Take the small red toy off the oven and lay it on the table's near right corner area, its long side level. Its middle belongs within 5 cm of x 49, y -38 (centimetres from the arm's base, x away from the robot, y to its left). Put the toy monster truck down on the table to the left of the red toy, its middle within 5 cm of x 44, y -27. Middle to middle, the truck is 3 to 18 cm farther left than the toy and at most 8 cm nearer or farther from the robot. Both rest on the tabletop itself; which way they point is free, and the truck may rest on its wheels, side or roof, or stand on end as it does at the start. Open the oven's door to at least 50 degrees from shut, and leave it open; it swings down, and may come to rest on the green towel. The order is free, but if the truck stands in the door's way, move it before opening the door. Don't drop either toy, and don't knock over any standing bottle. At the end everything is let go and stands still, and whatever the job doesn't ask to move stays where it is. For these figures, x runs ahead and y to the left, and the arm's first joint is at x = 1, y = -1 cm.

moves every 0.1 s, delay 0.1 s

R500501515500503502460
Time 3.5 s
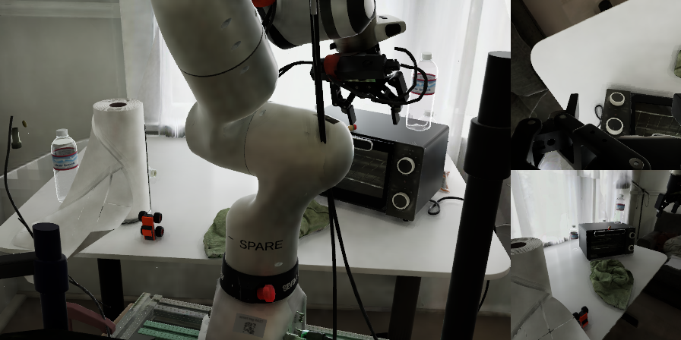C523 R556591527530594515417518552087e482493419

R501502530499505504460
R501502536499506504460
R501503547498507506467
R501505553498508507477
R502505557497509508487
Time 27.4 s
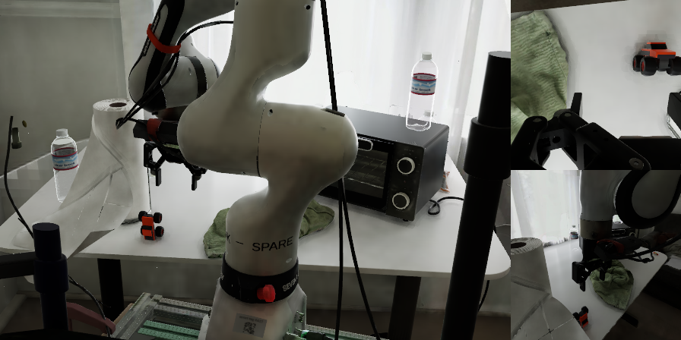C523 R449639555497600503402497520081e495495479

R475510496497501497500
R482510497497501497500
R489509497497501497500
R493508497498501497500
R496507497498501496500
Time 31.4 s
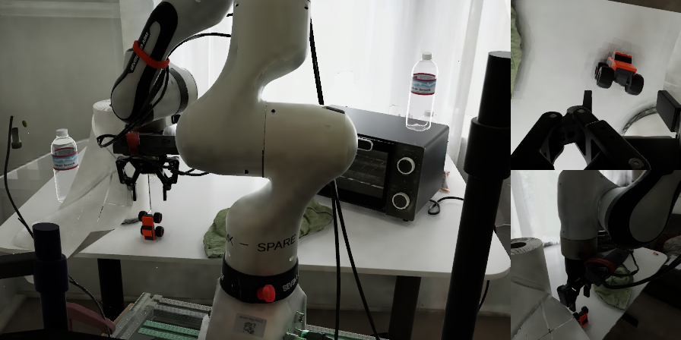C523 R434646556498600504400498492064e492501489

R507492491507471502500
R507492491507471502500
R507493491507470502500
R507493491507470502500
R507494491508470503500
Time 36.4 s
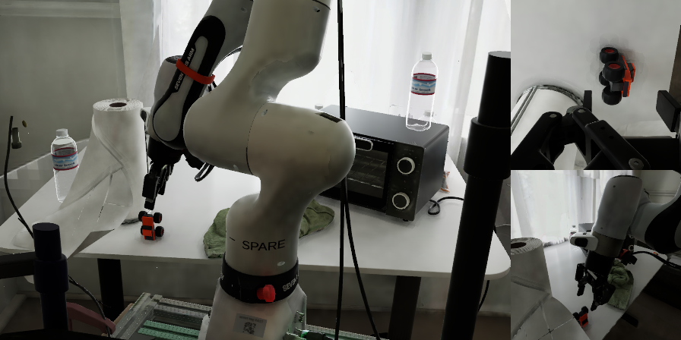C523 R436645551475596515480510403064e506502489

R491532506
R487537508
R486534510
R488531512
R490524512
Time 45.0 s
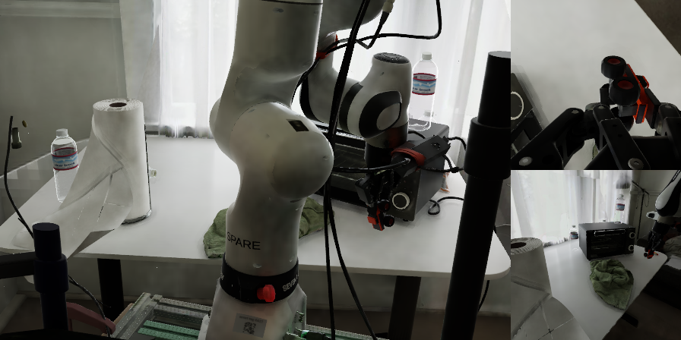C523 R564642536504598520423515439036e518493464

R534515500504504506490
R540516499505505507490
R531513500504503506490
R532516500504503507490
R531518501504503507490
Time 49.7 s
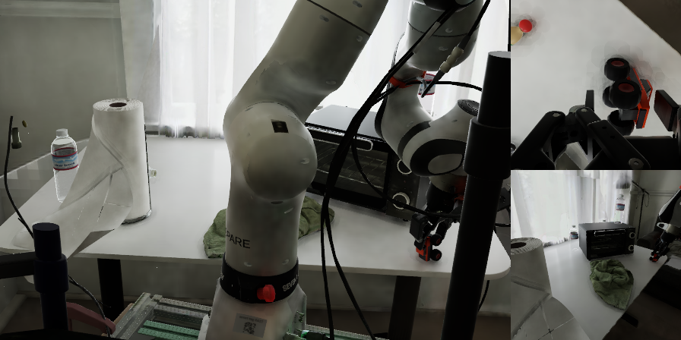C523 R591660532494596529415510449060e548508463

R499498499
R499498499
R499498499
R499481500
R498463500
R490446509498498500500
R480433516496496500500
R467432526494494499500
R457436533493493499500
R451443537491492498474
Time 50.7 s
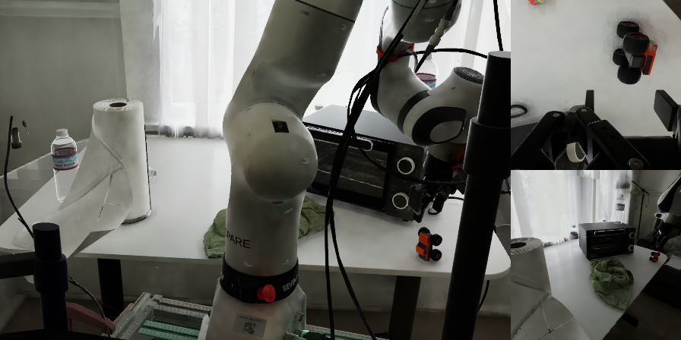C523 R588644540494596528418511443060e537500463

R451449537491492498474
R453452537491492498476
R456453537491492498486
R458454537491493498500
R459454539491493498500
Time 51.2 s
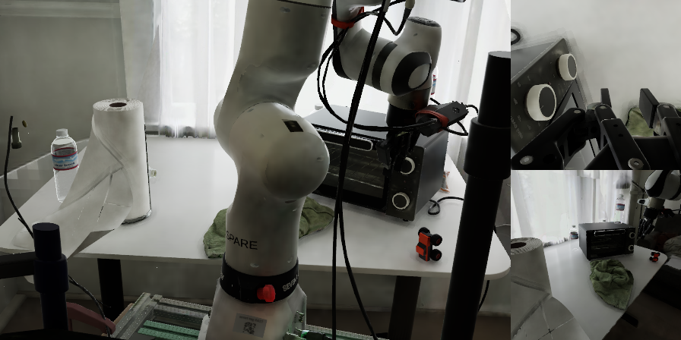C523 R571626557495598519428509432033e522494466

R464461536492495499500
R468467533492495499500
R472473530493496499500
R482483520494498500500
R482488524494498501500
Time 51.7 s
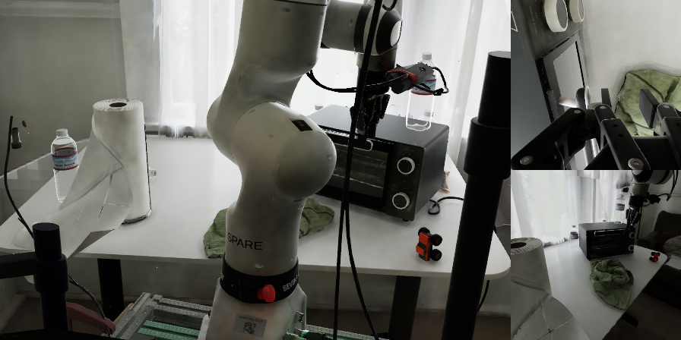C523 R559612572498599511435507424033e517493468

R483492527494497501500
R481494531493496501500
R482495529494497501500
R485498527494497501500
R489501522495498501500
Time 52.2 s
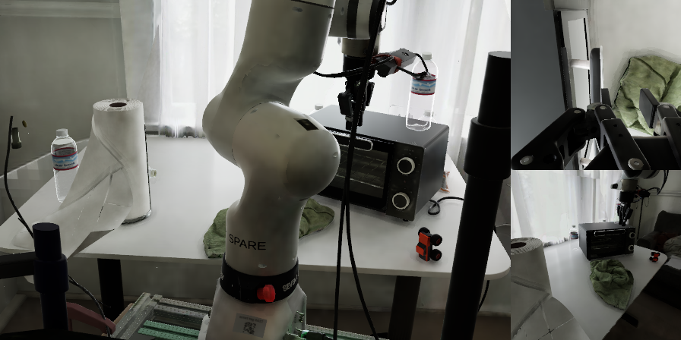C523 R553609581500600506441505419033e520496472

R492502519495498501500
R493503516495499501500
R494502513496500501500
R495501511496500501500
R495501509496500501500
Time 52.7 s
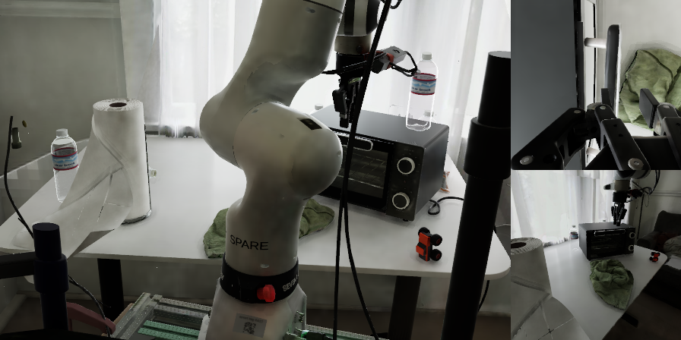C523 R551610588500600504445503417033e524499478

R495500509496500501500
R495500508496501501500
R496500505496501501500
R497499502497502500500
R499499500497502500500
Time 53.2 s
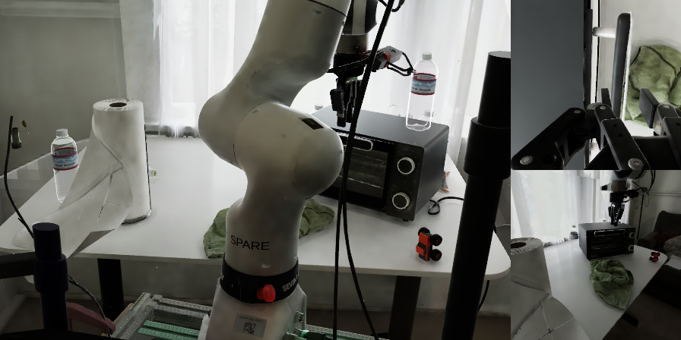C523 R549610591500600502447501415033e526502480

R499498499497502500500
R499498498497502500500
R498498498498502500500
R498498498498502501500
R498498498498502501500
R498498498498502501500
R498498498498502501500
R498498498498502501500
R498499498498502501500
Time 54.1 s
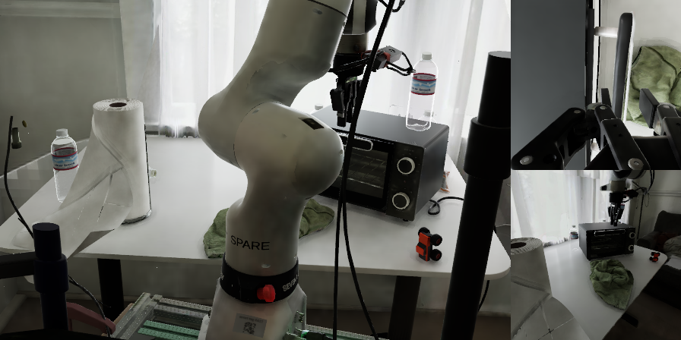C523 R550610592500600501447501415033e526502481

R498499499
R497500500
R497500500
R497500500
R498500500
R498500500
R498509501
R498519501
R498526502
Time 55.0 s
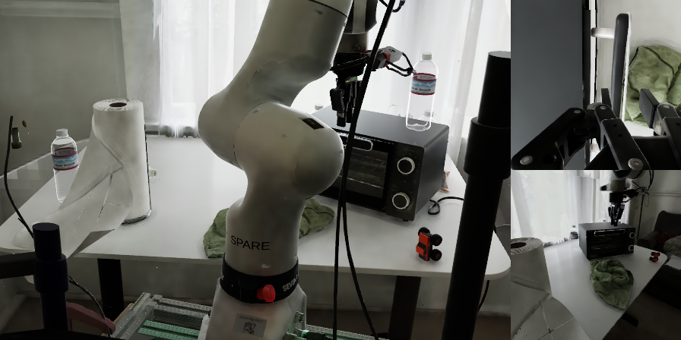C523 R549611591499600500446499416033e527503482

R499531503
R500530504
R500527504
R500520504
R501514503
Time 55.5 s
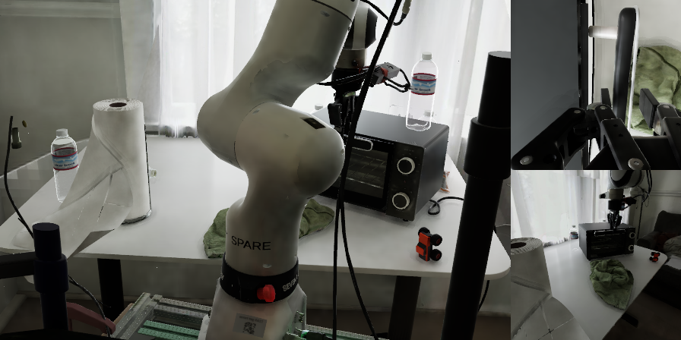C523 R549620591498600498445497416033e530506485

R501508502502500498467
R501504502502500498467
R501502502502500498469
R501501502502500498479
R501501501502500498485
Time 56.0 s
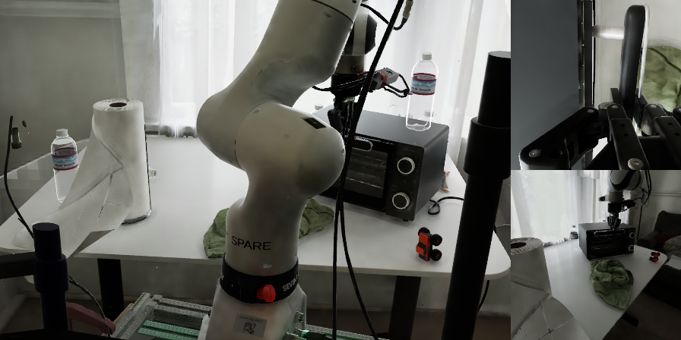C523 R548623592498600498445497416015e531507486

R501501501502500498485
R501501501502500498485
R501501501502500498490
R501501501502500498490
R501501501
R501501501
R497502495505500498514
R493503489507500498500
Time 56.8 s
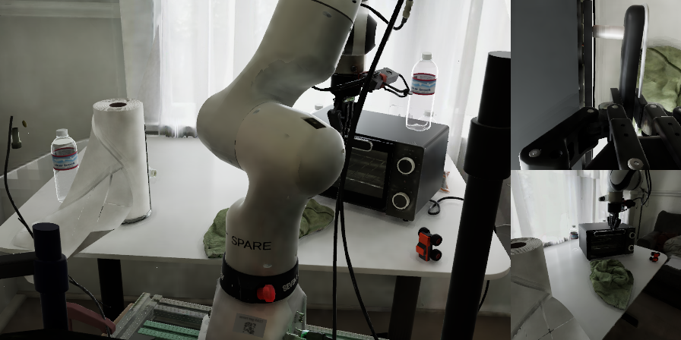C523 R548623592498600498445497417015e530507486

R488506481510500499500
R484507471511500499495
R481506463512500500493
R479505457513499500495
R477509452513498500500
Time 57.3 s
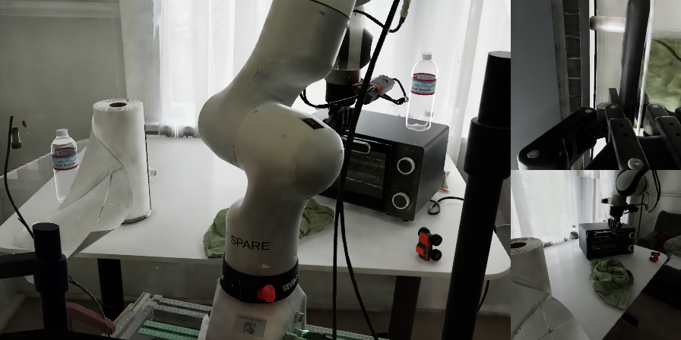C523 R544627589498599510445507417019e528503481

R477513450514498500500
R477518449514498499500
R479521450515498499500
R482524453515497499500
R485526456515497499500
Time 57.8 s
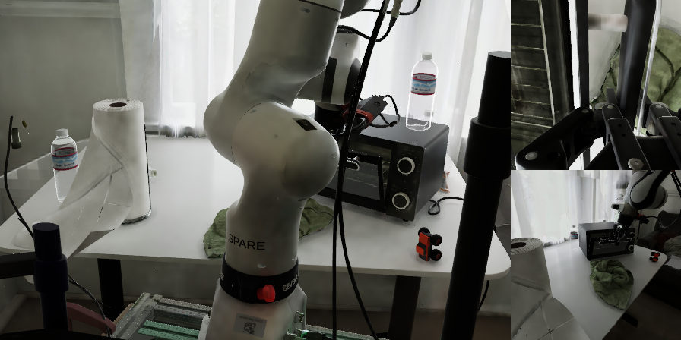C523 R535634578495596528446521419022e524498474

R488527461514497498500
R490526468513497499500
R494521477510497499500
R496519484509497499500
R499516489508497499500
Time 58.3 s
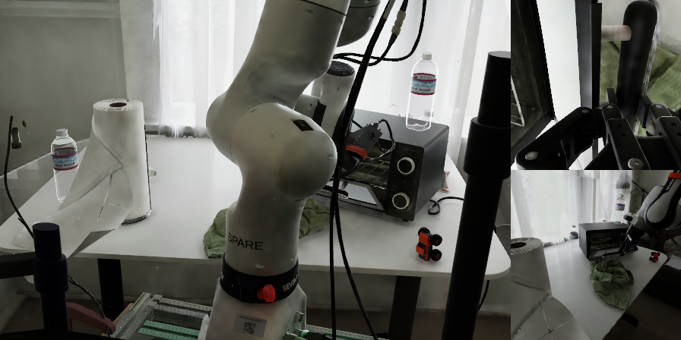C523 R530643566494591542447533422022e528500475

R499514492508498498500
R500512493507498498500
R502508495506498498500
R502506496505498498500
R503504496505498498500
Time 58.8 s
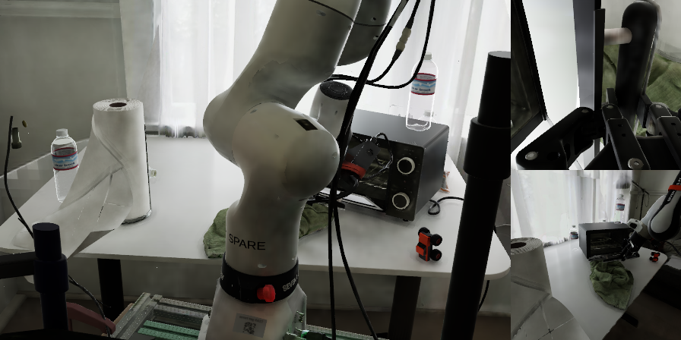C523 R528649564493588548448538423022e533504479

R503504497506498498500
R503505497506498498500
R503505496505498498500
R504504497504498498500
R504502497503499498500
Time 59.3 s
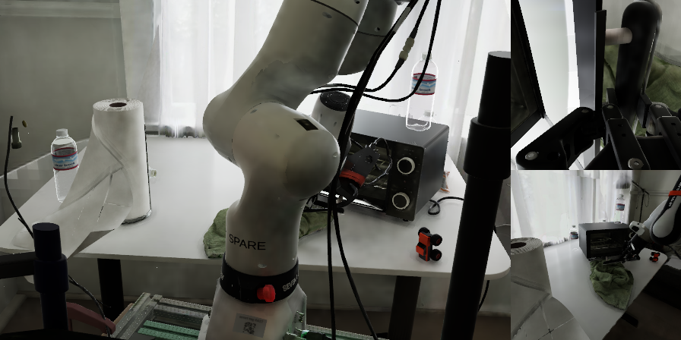C523 R527651563492586551449541424022e536507481

R504501497502499498500
R504501497
R504501497
R504501497
R504501497
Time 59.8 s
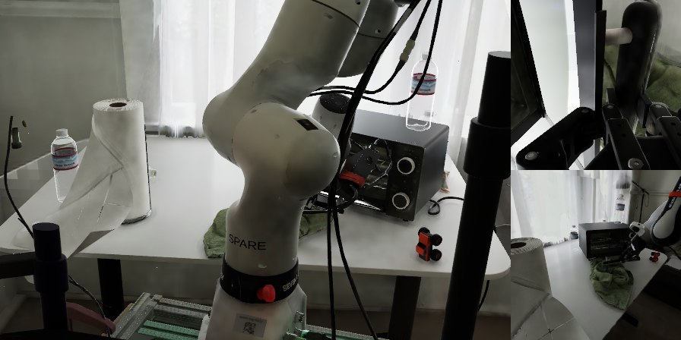C523 R527651563492585552450542424022e537508481

R504501497
R504501497
R503500498
R502500499
hold
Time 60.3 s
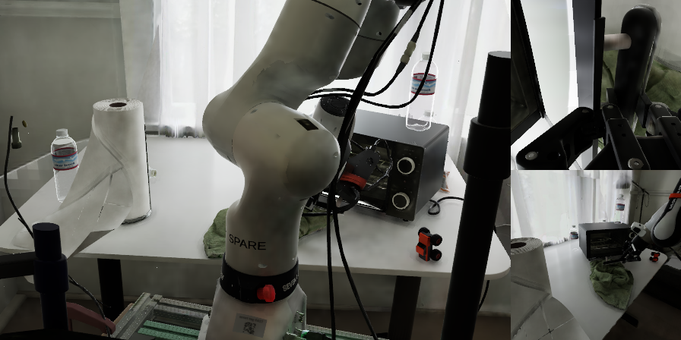C523 R528652563493585553451543424022e537508482

hold
hold
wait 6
R501499500500500500507
R501499500500500500507
R502499500500500500506
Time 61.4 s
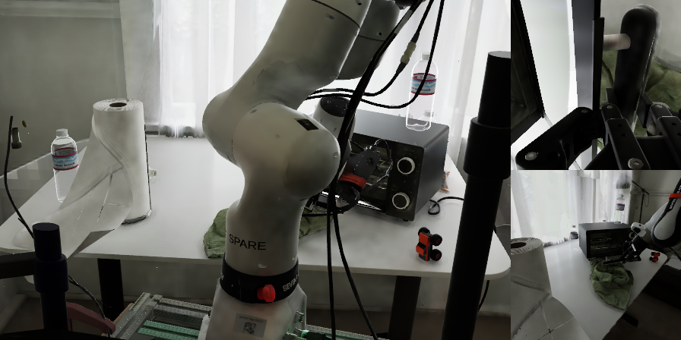C523 R528652562493585553451543424026e538508482

R503498502
R503498502
R503498502
R503498502
R503498502
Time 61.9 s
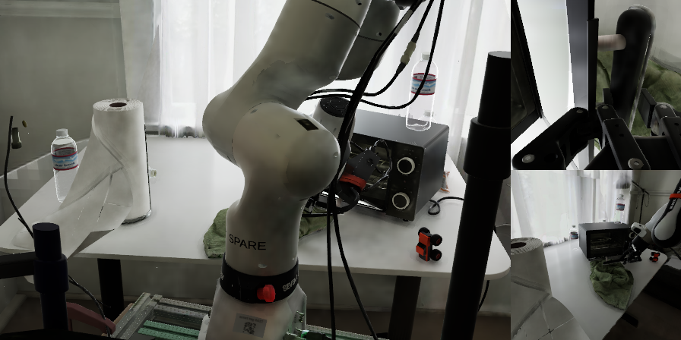C523 R528652562493585553451543424030e538508482

R503498502
R503498502
R503491498500501498500
R504483493498502497500
R505474489497503495500
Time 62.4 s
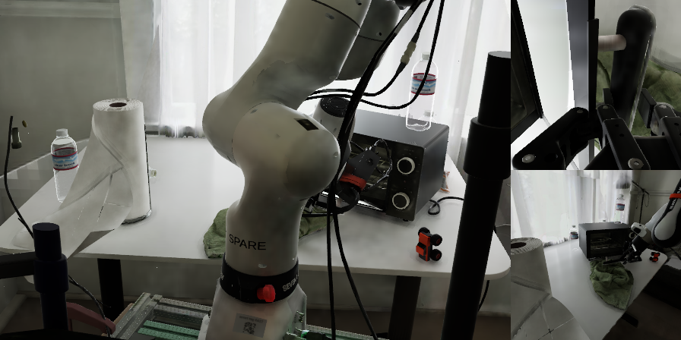C523 R528652562493585553451543424029e537508481

R503467484496504494500
R500459481496504494500
R498453480495504494500
R497461483496503495540
R498472486497502495540
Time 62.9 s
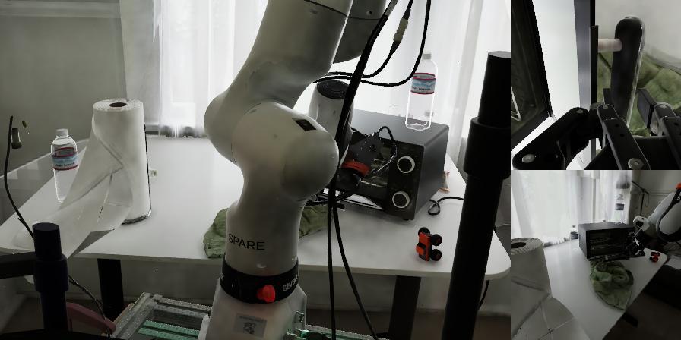C523 R530643559498586551450544425030e528500475

R496485487497502497540
R490496488497501499540
R488500489497500501536
R487502491497500501527
R488501492497500501518
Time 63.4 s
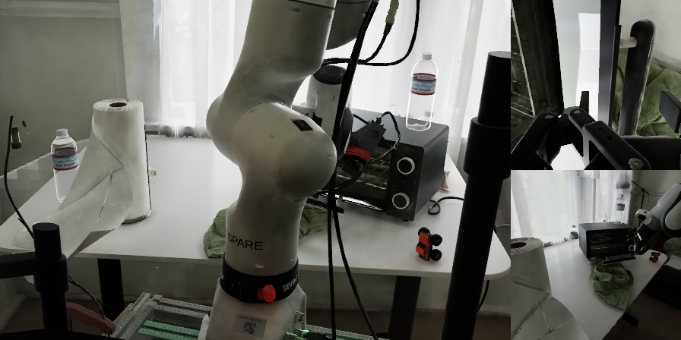C523 R533637558503586551451546426073e521495470

R488501492497500501509
R488501492497500501500
R488501492497500501500
R488501492497500501500
R488501492497500501500
R489500493
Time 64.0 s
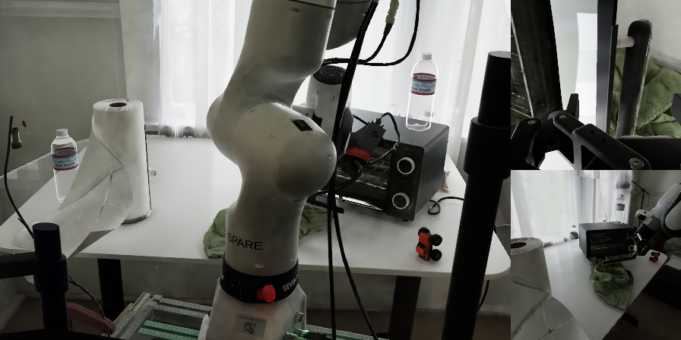C523 R532638557502586550450545426087e521495470

R493499495
R497499497
R499499498
hold
hold
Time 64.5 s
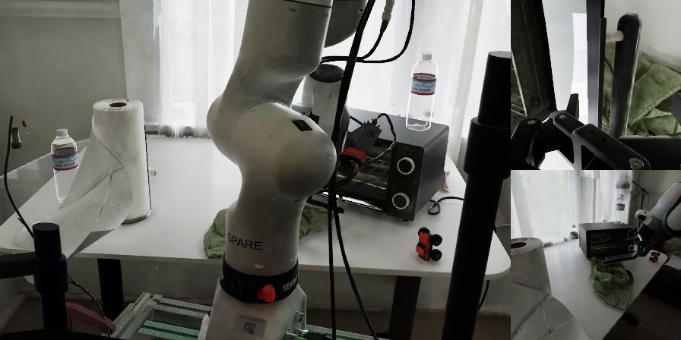C523 R530637556502587549450543425087e519494469

hold
hold
hold
hold
hold
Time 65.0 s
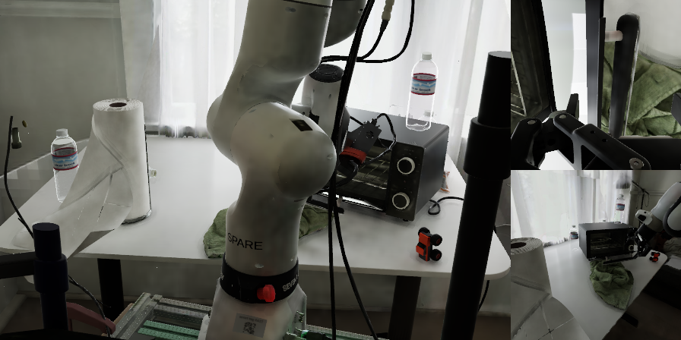C523 R530637556502587549450543425087e519494469

hold
hold
hold
hold
hold
